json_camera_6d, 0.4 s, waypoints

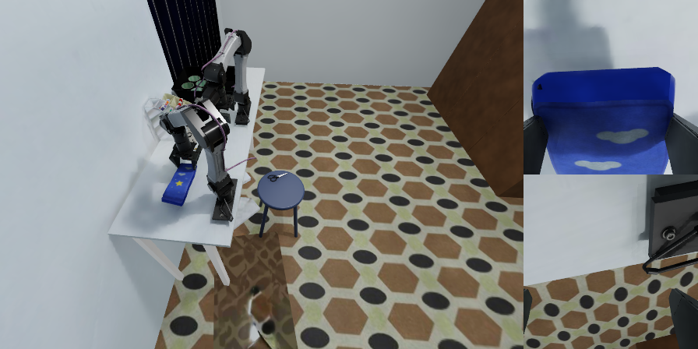R -166 -311 1182, -3 44 90, 15 -88 44, 87. L -337 -35 1020, -1 60 80, 99 13 -8, 71. Camera 846, 0 -63 -78
{"right": {"position": [-0.166, -0.311, 1.182], "rotation": [-0.988, -0.146, 0.043, 0.150, -0.884, 0.442], "gripper": 0.087}, "left": {"position": [-0.337, -0.035, 1.020], "rotation": [0.156, -0.792, 0.590, 0.988, 0.134, -0.081], "gripper": 0.071}}

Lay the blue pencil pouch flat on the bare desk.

{"right": {"position": [-0.116, -0.277, 1.193], "rotation": [-0.998, -0.055, -0.040, 0.034, -0.912, 0.409], "gripper": 0.087}, "left": {"position": [-0.341, -0.007, 1.048], "rotation": [0.139, -0.816, 0.561, 0.990, 0.102, -0.098], "gripper": 0.030}}
